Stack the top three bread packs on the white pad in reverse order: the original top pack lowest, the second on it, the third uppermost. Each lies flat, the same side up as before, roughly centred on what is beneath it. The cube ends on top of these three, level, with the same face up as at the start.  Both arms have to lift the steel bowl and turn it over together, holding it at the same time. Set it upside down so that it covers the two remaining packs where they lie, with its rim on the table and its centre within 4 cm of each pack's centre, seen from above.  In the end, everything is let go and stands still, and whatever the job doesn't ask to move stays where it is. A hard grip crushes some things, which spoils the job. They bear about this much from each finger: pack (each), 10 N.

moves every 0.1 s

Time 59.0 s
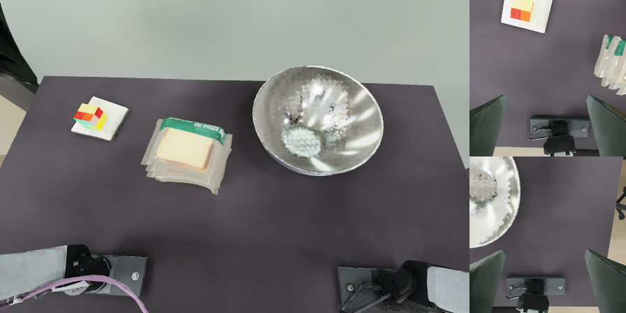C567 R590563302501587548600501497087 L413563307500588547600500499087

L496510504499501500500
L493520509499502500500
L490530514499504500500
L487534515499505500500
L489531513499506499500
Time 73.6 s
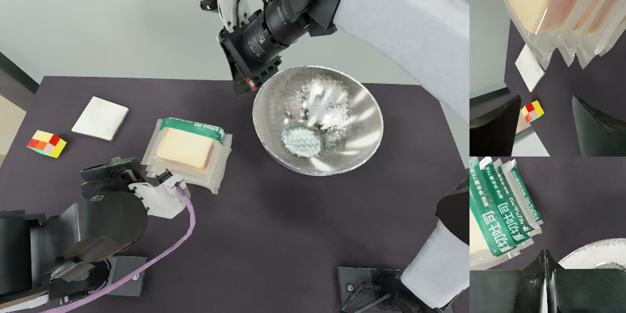C567 R496589319444581518559523577000 L446601284509558581526578442055

R462500503503487508500 L518486489518505505500
R456503503504485508500 L526487485520509507500
R455508500503484508500 L527486486521508505500
R467504498502488507500 L515486493517503501500
R473502498502489507500 L514486496517502500500
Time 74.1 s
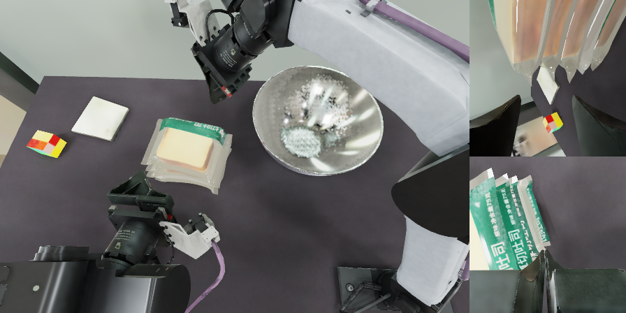C567 R484596320438578511547525585000 L457602277516546587506588453055

R475498499503489507500 L515486496516503501500
R475499499503489507500 L518488495516505502500
R478499498502491506500 L513488497513503500500
R481499498502492505500 L511487499512502499500
R483497499502492506500 L510489500512502500500
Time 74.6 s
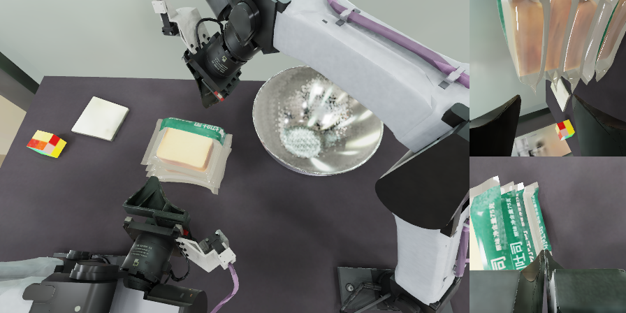C567 R479599320436576507540526588000 L464602275520537591499593463055

R483496499503492506500 L511490500511502501500
R484496498502493505500 L508490500511502503500
R484497497502493505500 L506491500511502503500
R484497497502494505500 L506491500510502503500
R485497498502494505500 L505491500510501503500
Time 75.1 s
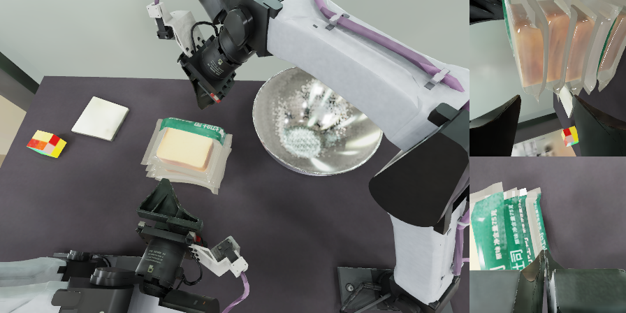C567 R477600320434575506536525590000 L468602275522532592495595469055

R487499497501494504500 L504491501509501503500
R488499497500495504500 L502490501508501501500
R489497498500495504500 L499490501507500501500
R489495498501496504500 L497491501507500501500
R490493498501496504500 L498491500506500500500
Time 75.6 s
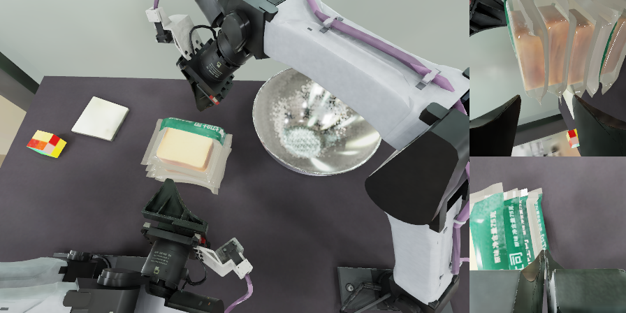C567 R476601320434575504534526590000 L470602275522529593493596472055

R490493498501496504500 L498491500506500500500
R491494498501497504500 L498492500505499499500
R495496499501498502500 L498494501503499499500
R498498499 L499497500
hold
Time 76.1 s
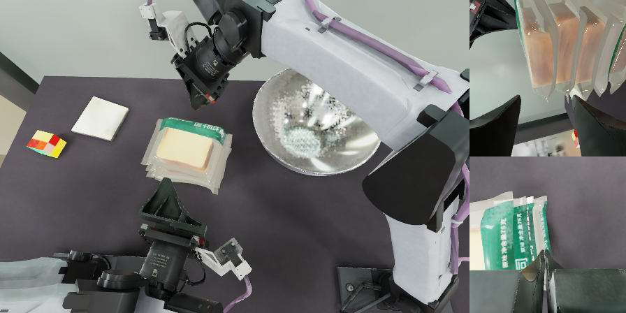C567 R473600320431572503531525592000 L469600275522525594493597476055

hold
hold
hold
hold
R500502497 L501500501
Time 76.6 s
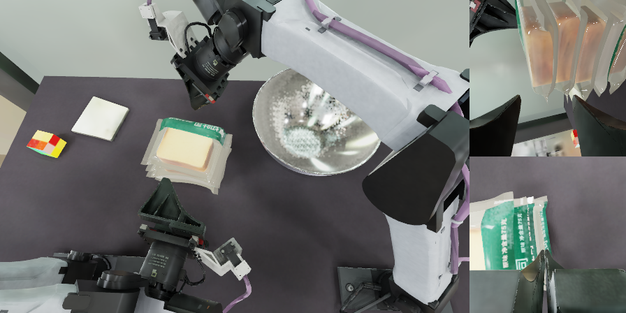C567 R473600320431572503530525592000 L469600275522524595494597476055

R499503494 L501500502
R499505489 L501500503
R500508485 L501501504
R502505482 L499502507500501502500
R503494483501503501500 L498503509500501503500
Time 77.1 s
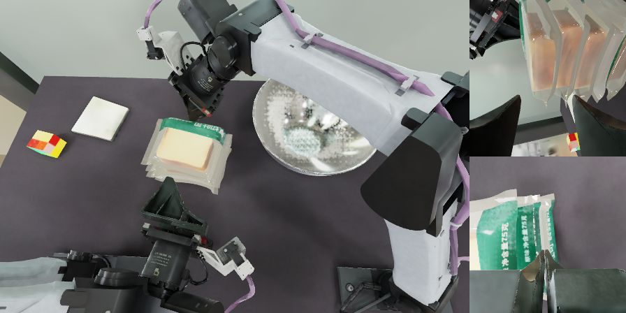C567 R471606315432573500528527592000 L471599276523523594498597476055

R504486485502504501500 L497502511500501506500
R505483487502504501500 L498503512499501507500
R504485488501504501500 L499504513499502507500
R504489489501504500500 L500504514499502507500
R505490490501504500500 L500503514499503508500
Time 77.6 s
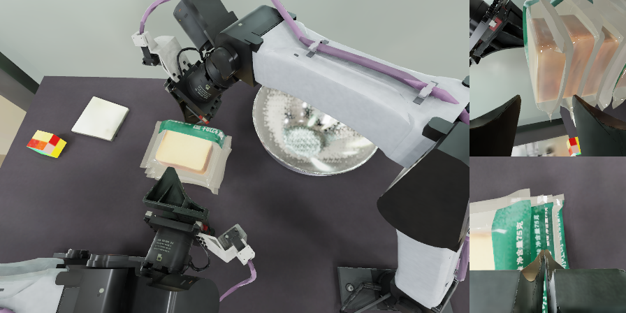C567 R470605311431572501528526592000 L471599280523522595500597477055

R505490490501504500500 L501503514499503508500
R505490492500503500500 L502502514499503507500
R506490494500503500500 L503501515499503507500
R506490496501503500500 L503499514499503506500
R506490496501503500500 L503498514499503506500
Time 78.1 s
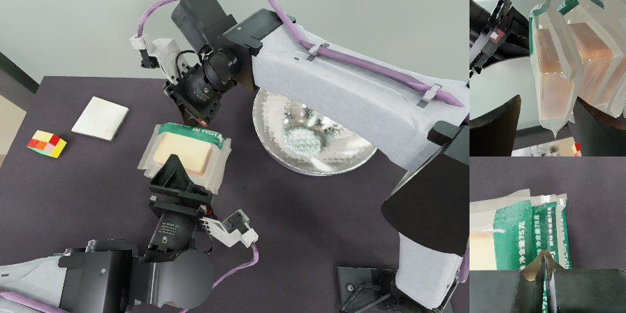C567 R470605310431573501529526592000 L472598286522523595497597477055

R506490496501503500500 L503499512499503505495
R506490496 L503499510499503504495
R504490497 L503500507498503503495
R502493498 L502501505498503502495
R502497500 L503500503499503501495
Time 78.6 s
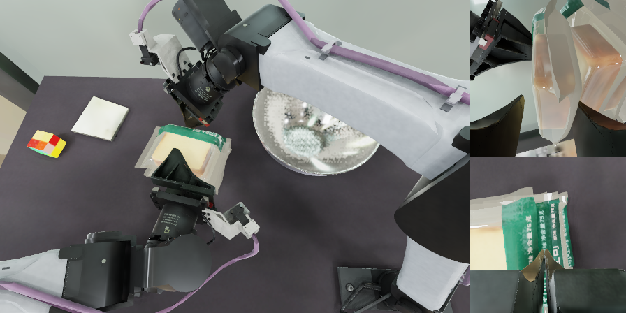C567 R471602309431572503531525592000 L472598288522524595493597477047

L503500502499502501495
L502499502499502500495
L502499502499502500495
L502499502499502500495
L501499501500501499495
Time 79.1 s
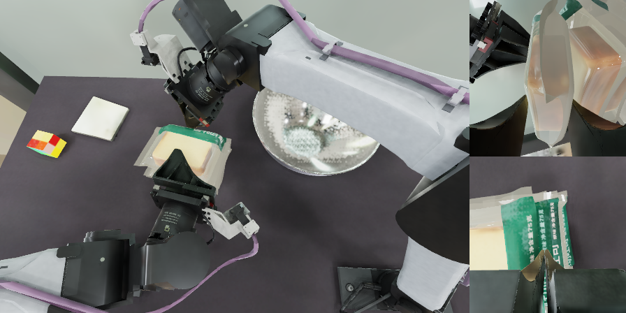C567 R471602309431573504532525592000 L473598289523525594492597476039

L501499501500500499495
L500500500500500500495
L499500500500500500495
L499500500500500500495
L499500500500499500495
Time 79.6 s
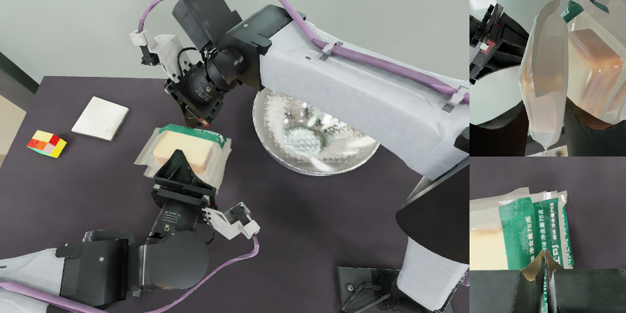C567 R471602309431573504532525592000 L473597289524525594493597476032

L499500500500499500495
hold
L499500500500499500508
hold
R500500502 L499497500
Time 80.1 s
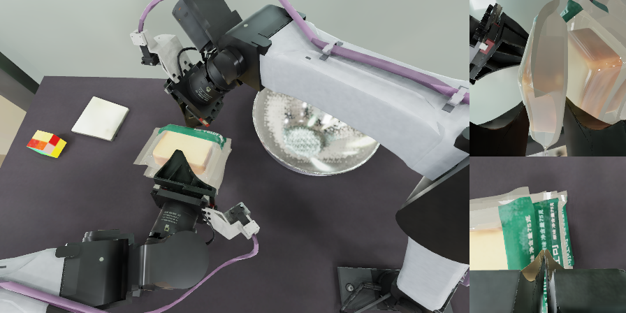C567 R471602309431573504532525592000 L473598289524526594492597476031

R501500504 L499494499
R502498511 L500486498
R502497515 L501480497
R502496521 L503476496501500496500
R500501520 L504480497502500495500
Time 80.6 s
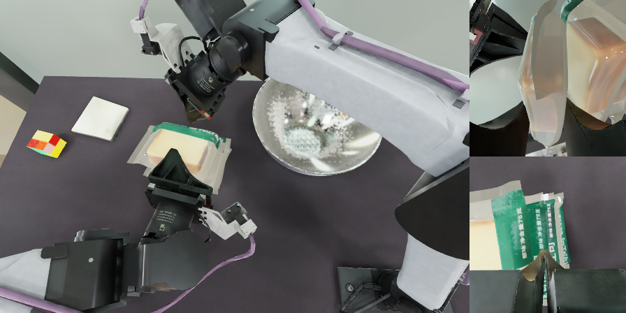C567 R472598312430572505532525592000 L471595289522527594489596475031

R500508516 L504481496502500495500
R499510514 L504482496501500496500
R499508515 L504480496501500495500
R500507517 L505480496501500494500
R500507516 L505481496501500495500
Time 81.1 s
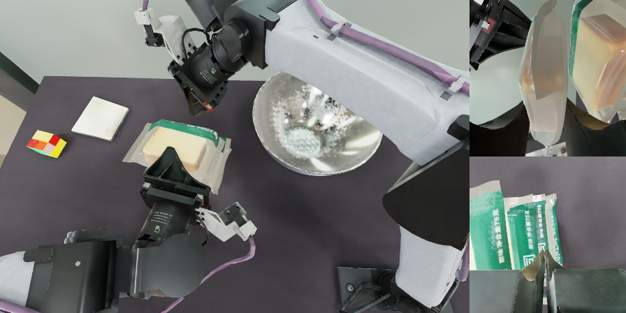C567 R473598315431572504532525592000 L471592288522527594489596475031

R500508516 L504481496501500495500
R499509513 L504483496501500495500
R498510511 L504485497502500495500
R498510509 L504488498502500495500
R498510507 L504489498501500496500
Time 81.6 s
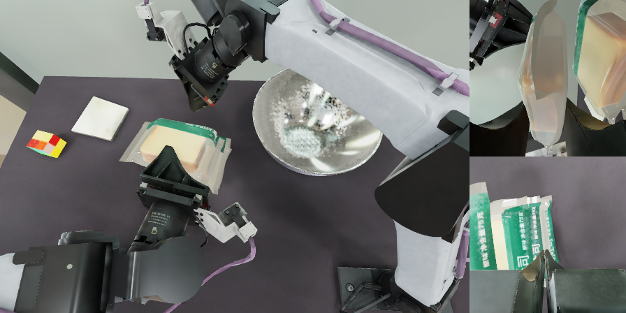C567 R473598317431572504531525592000 L471589287522527594489596475031

R499510507 L504490498501500496500
R499510507 L505490498501500496500
R500509506 L503492498501500497500
R500505504 L502495499
R499501502 L501497500
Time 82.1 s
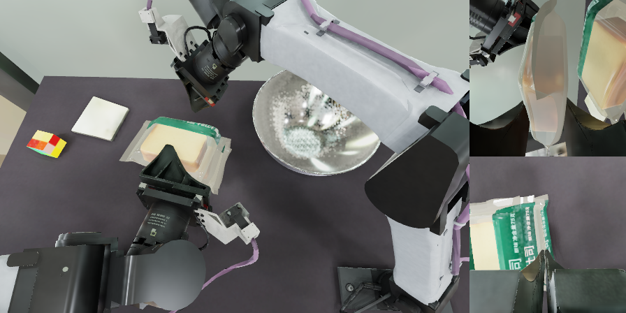C567 R473601319431573503531525592000 L472587287523525594492597476031

R499498500
hold
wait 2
L495498501
L490495502500499500500
L482495507500496501500
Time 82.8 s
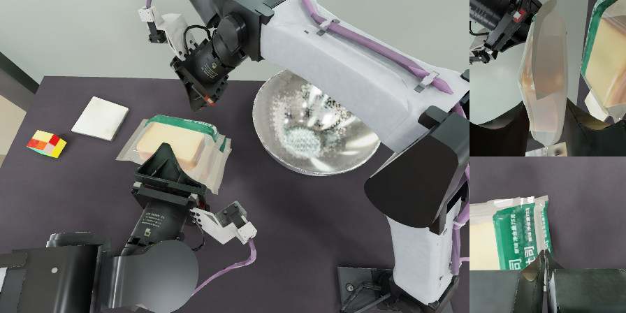C567 R473600319431572503531525592000 L471585287523524594495597476031

L477497511500495502500
L470502520499492503500
L467507525498491506500
L477514519497495508500
L480521520496497509500
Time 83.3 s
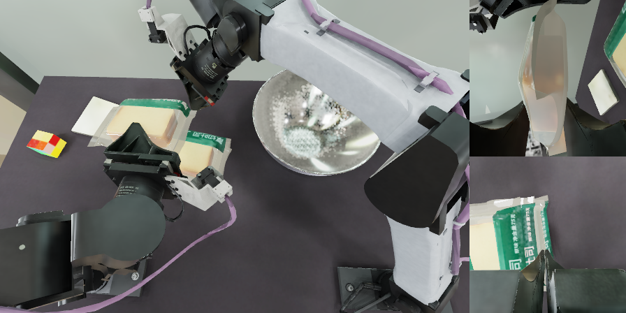C567 R473600319431572503531525592000 L459582295510523597501597477031

L479525524495498508500
L477526525495497509500
L478527526493500509500
L479528527492502508500
L480529527492503508500
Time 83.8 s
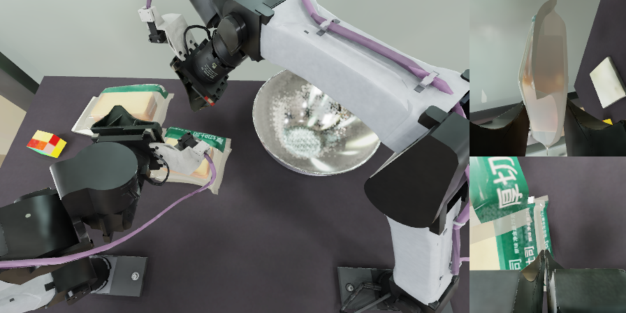C567 R473600319431572503531525592000 L447585306498525597503597475031

L481530527491505507500
L480532528490507507500
L480533528490508506500
L481534526490510504500
L481535525490512503500
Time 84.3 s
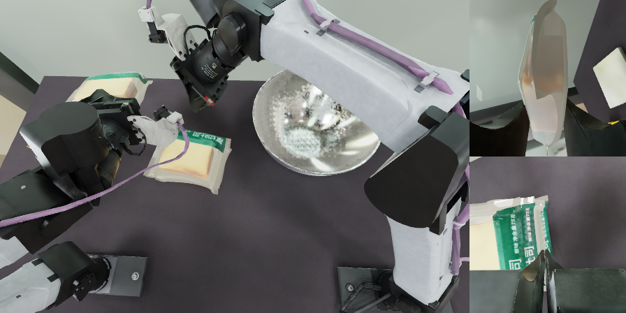C567 R473600319431572503531525592000 L433590319494530595503595470031

L481535523490513502500
L482537521491515502500
L483539518491516501500
L484541516491517501500
L484543513492517500500
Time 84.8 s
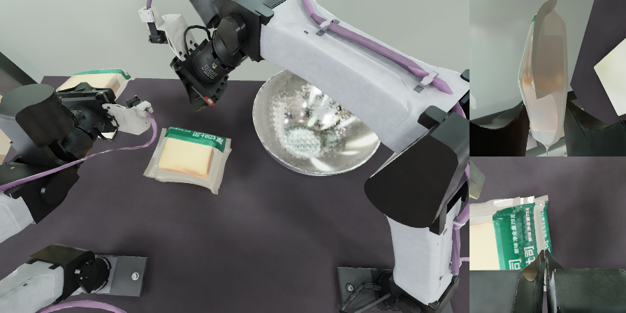C567 R473600319431573503531525592000 L419597329498534594503594466031

L484544510494517500500
L485546506494517500500
L487549504494517501500
L489550502494517501500
L491549500494516500500
